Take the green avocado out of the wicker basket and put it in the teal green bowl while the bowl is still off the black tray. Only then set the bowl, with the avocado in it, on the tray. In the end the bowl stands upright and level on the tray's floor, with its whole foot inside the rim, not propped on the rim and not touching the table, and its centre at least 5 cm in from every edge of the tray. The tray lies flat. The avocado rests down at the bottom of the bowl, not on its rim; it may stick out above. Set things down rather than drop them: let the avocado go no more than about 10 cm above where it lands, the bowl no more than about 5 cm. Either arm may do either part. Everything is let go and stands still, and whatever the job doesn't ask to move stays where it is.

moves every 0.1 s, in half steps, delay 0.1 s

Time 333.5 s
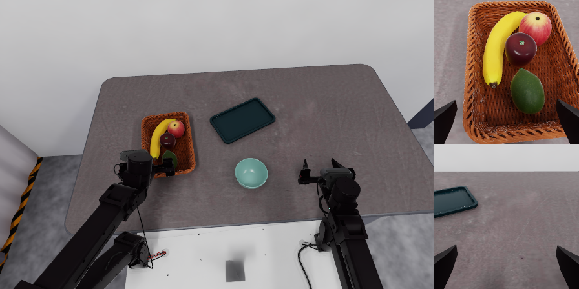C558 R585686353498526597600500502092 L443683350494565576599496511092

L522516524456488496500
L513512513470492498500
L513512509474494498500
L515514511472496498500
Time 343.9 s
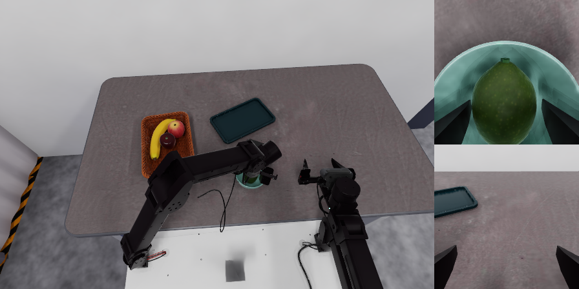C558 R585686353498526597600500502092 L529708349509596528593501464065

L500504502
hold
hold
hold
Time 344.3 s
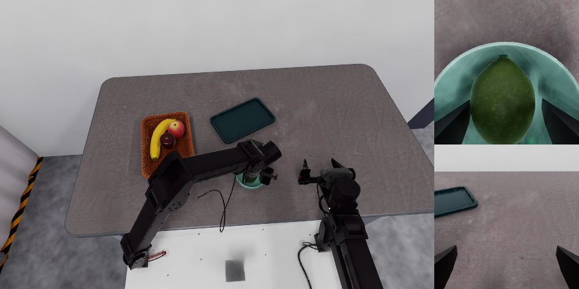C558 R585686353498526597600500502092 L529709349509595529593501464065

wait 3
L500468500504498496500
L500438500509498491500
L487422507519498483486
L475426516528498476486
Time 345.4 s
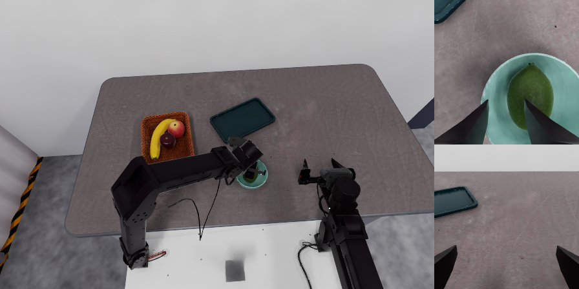C558 R585686353498526597600500502092 L520697353524585547594493467032

L487514517524502482500
L482516519524500482500
L499506518517500485500
L509502513511500489500
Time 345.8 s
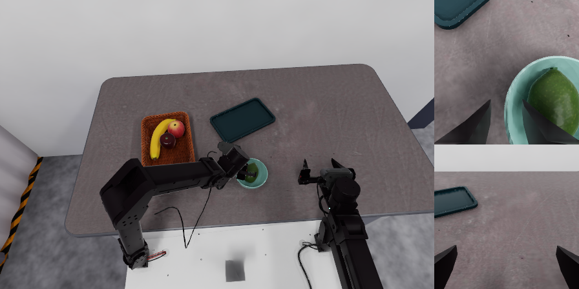C558 R585686353498526597600500502092 L516702355530577556593488466028

L512506505504502494500
L506512500
L506512500
L506510500
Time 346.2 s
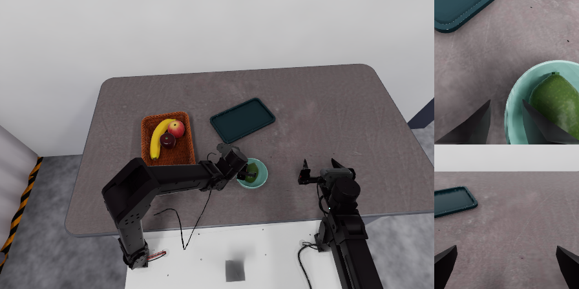C558 R585686353498526597600500502092 L517704356532574559593487466028

L506510500502502496500
L506508498
L506502498
L506496500
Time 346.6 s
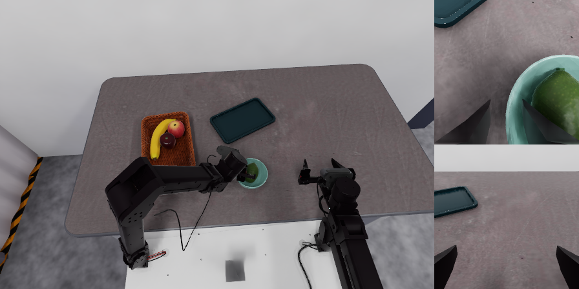C558 R585686353498526597600500502092 L517707356533574559593486466028

L506496500
L506496500
L504496500
L504494500
L504494500
L504496500
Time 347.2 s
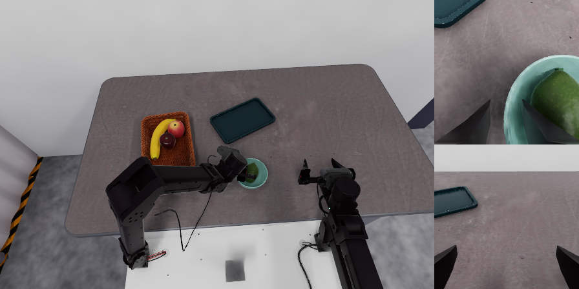C558 R585686353498526597600500502092 L517707356533574559593486466028

L502496500
L502496500
hold
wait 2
L500500500500500500472
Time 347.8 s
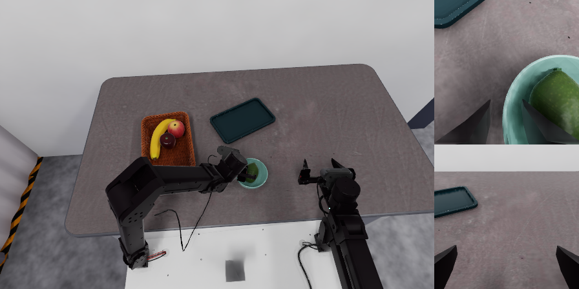C558 R585686353498526597600500502092 L517707356534574559593486465028

L500500500500500500472
L500500500500500500485
L500502500500498502493
L500500500500498500493
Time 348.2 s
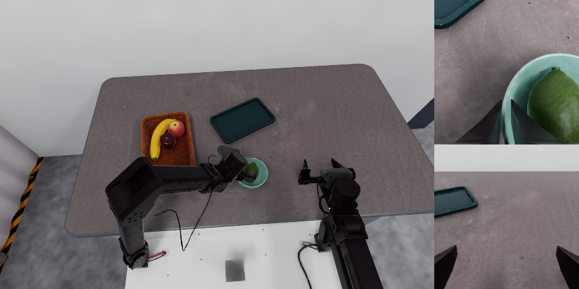C558 R585686353498526597600500502092 L517707356534574559593486465008

L500500502502498500493
L500472506
L499444510500496500493
L498434530500494498493
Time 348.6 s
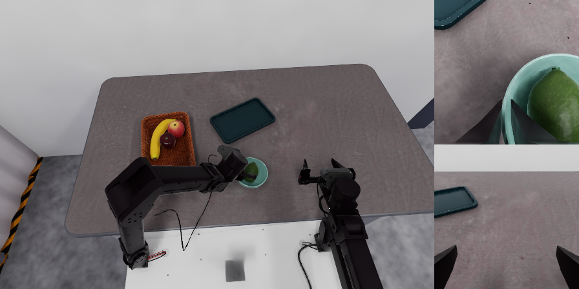C558 R585686353498526597600500502092 L518704356533574559593487465008

L494444550500492500493
L487474563498490502493
L488492569498492502493
L490504569498494502493
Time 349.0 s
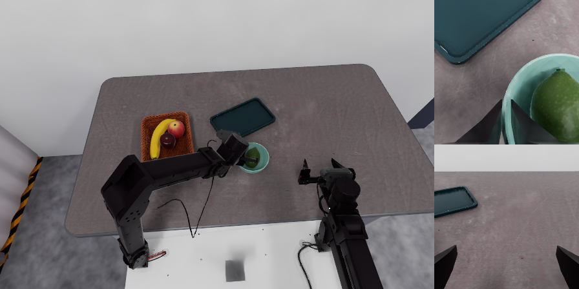C558 R585686353498526597600500502092 L517695366530573562594486471008

L494502570498494502493
L496498572500494500493
L494500572500494500493
L492502572498494502493
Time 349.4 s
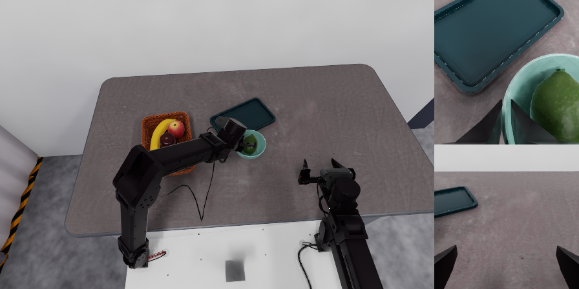C558 R585686353498526597600500502092 L516695380527573563596486476008

L494502572498494502493
L494502572498494502493
L494502572498494500493
L492504572498494500493
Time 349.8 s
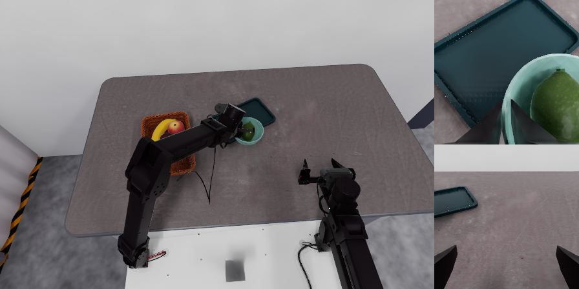C558 R585686353498526597600500502092 L514694395523573564597486481008

L492504572498494500493
L492506572498494502493
L492508570498494502493
L495510540
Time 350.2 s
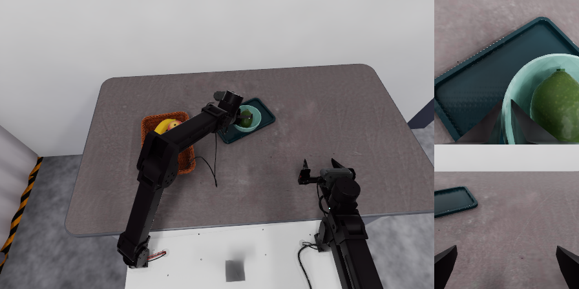C558 R585686353498526597600500502092 L513694409520573566598486486008

L495516534
L499518538498498500493
L499522542
L496518524
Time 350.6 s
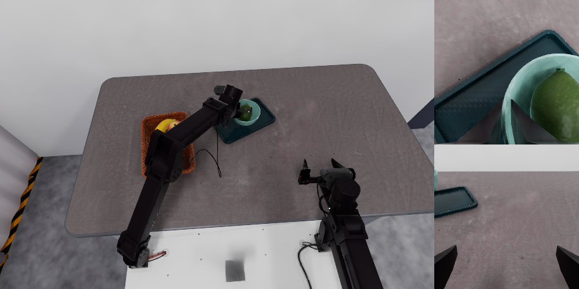C558 R585686353498526597600500502092 L513695417519573566598486487008

L497518518498498502493
L501518516
L499522516
L495522514
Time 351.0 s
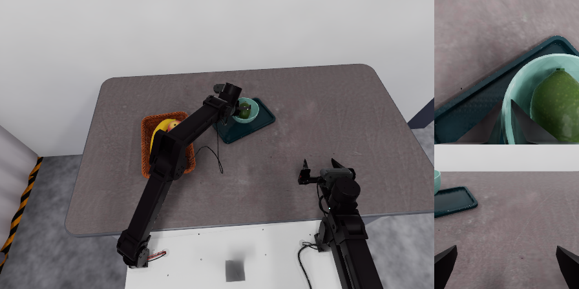C558 R585686353498526597600500502092 L512698421518573566598486489008

L497518514
L499516512498498500493
L501518512
L499518512
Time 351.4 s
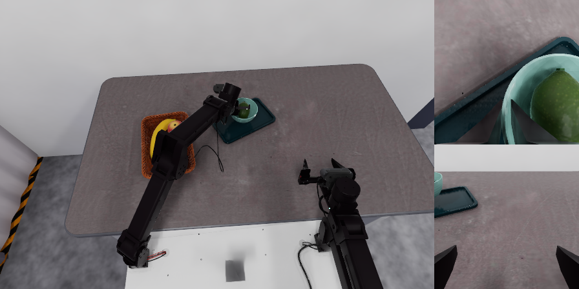C558 R585686353498526597600500502092 L512700424517573566599486490008

L497514508
L498510502
L500506500
L500504500
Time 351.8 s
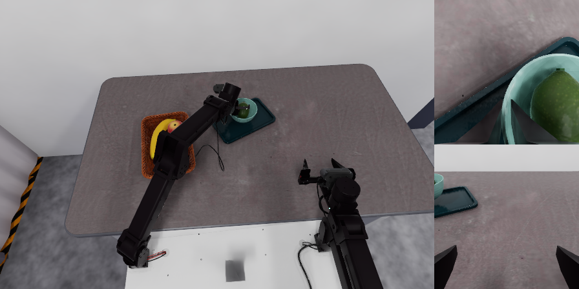C558 R585686353498526597600500502092 L512702425516574566599487490008

L500506500
L500506500
L500504500
L500504500
L500504500
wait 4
L500510500
L500520500
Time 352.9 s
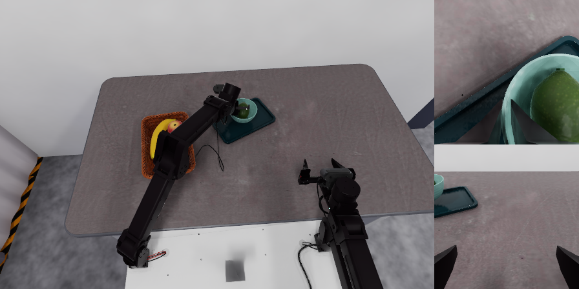C558 R585686353498526597600500502092 L512702425517574565599487490008

L500520500
L500514502
L500504502502500500517
L500500502500500500517
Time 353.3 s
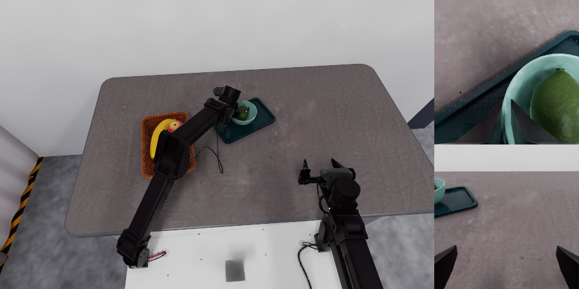C558 R585686353498526597600500502092 L512706425517574565599486490009

L498500500500500500513
hold
L496504498
hold
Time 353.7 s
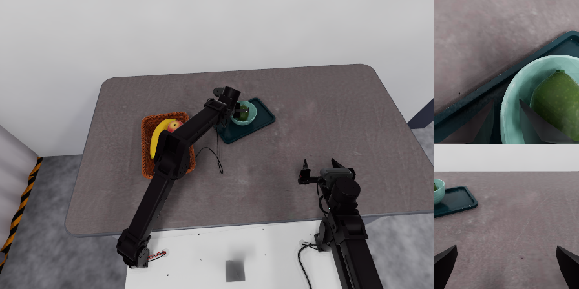C558 R585686353498526597600500502092 L512706425517574566599486490023

hold
L493466493
L489436489
L487408483502500500521
L488402479502500500521
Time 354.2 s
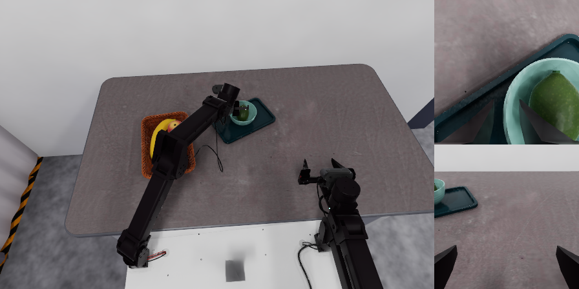C558 R585686353498526597600500502092 L510699424517574565599486491028

L488414473500500500537
L490424471498500502527
L498456480498500502515
L501484488
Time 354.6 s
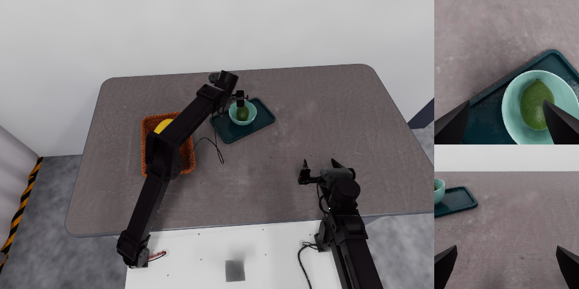C558 R585686353498526597600500502092 L509683420517573566598485490068

L500502496
L498504498
hold
hold
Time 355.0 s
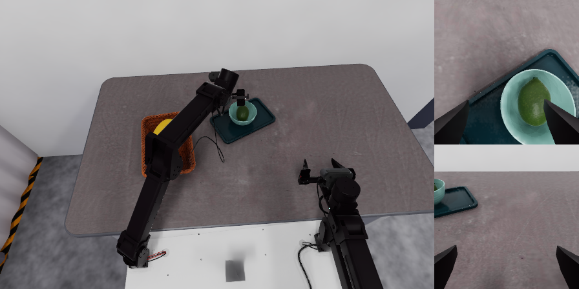C558 R585686353498526597600500502092 L508682419517574565599486490069

hold
hold
hold
hold
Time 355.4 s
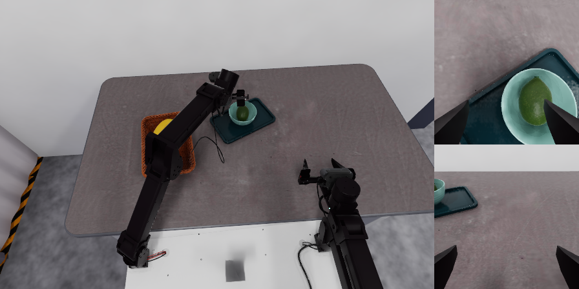C558 R585686353498526597600500502092 L508682419517574565599486491069

hold
hold
hold
hold
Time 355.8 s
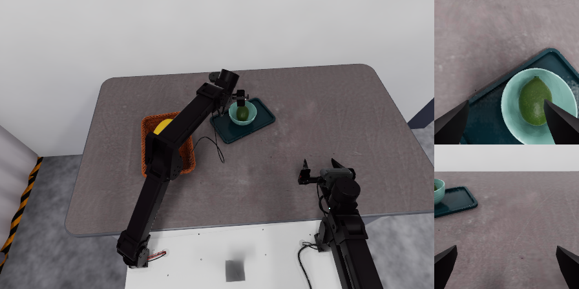C558 R585686353498526597600500502092 L508682419517574565599486491069

hold
hold
hold
hold
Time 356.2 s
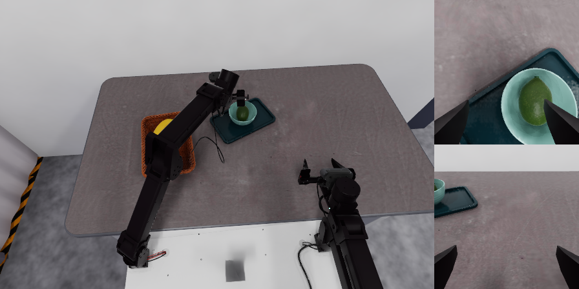C558 R585686353498526597600500502092 L508682419517574565599486491069

done
